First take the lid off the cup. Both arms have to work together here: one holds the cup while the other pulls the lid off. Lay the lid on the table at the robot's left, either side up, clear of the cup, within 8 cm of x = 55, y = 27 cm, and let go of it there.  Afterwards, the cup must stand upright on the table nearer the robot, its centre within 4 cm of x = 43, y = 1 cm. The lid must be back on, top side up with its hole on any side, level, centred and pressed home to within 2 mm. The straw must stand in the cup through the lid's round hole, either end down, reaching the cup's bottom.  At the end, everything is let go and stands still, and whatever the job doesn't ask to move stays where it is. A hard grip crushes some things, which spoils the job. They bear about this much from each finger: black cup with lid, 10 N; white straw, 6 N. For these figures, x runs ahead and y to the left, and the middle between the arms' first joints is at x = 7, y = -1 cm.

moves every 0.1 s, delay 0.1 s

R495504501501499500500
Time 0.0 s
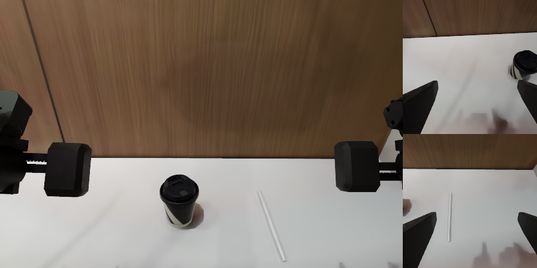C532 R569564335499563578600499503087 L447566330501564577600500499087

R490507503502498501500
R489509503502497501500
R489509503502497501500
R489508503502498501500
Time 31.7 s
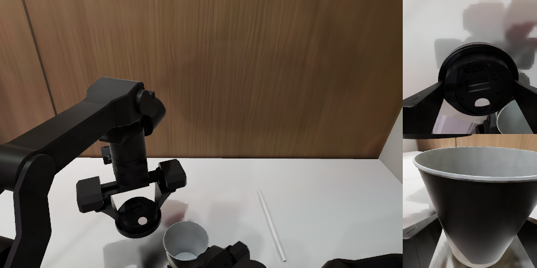C532 R497627336439523576578500563070 L474606345502600501593498538070

L489508505
L490507505
L490507504
L489508504
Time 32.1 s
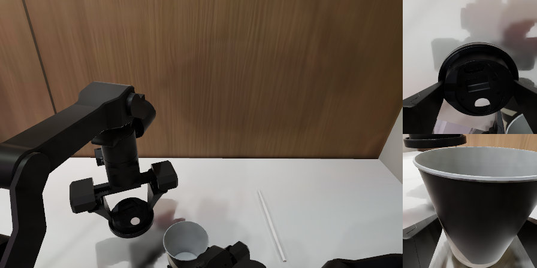C532 R497627336439523576578500563070 L469609347502600501593498538070

L489509505
L488508505
L488509505500499501500
L488509504
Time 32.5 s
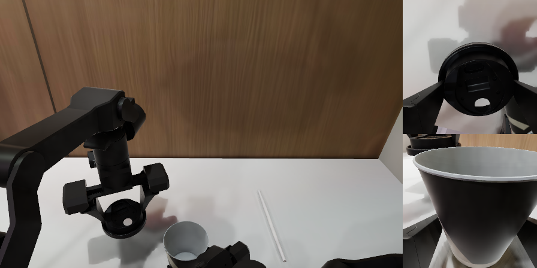C532 R497627336439523576578500563070 L465612349502600501592498538070

L488509505
L493506503
L492506503
L491506504
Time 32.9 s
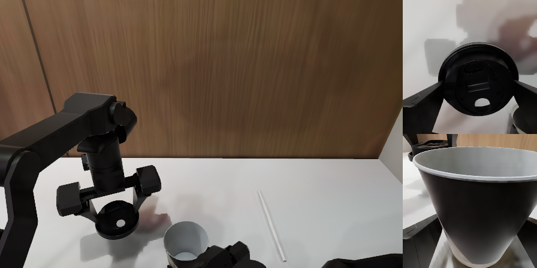C532 R497627336439523576578500563070 L462615350502600501592498538070

L488509505
L488509505
L488509505
L488508505
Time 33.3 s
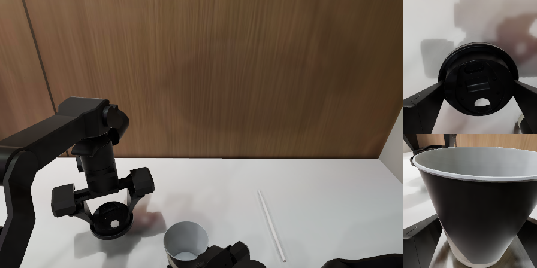C532 R497627336439523576578500563070 L457618352502600501592498538070

L488509505
L493506503
L493506503
L491507504
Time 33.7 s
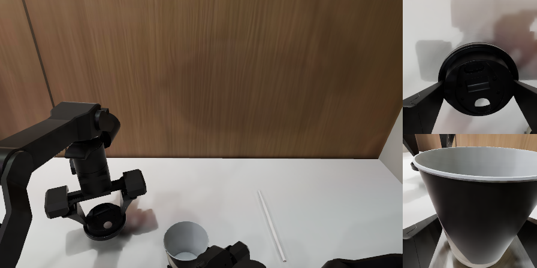C532 R497627336439523576578500563070 L453621354501600501592498539070

L489509505
L490507504
L492507504
L491509504
